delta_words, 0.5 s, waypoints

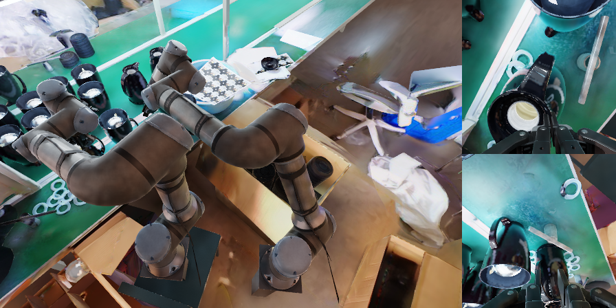R -344 767 731, -53 82 -22, 30 -6 -95, 24. L -581 829 589, -13 99 1, 98 13 -15, 5. Camera 1045, 2 83 56, 100 -2 0

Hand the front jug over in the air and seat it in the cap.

R right 0 L right 10 down 9 near 6 tipaway 2 tipleft 3 close 5
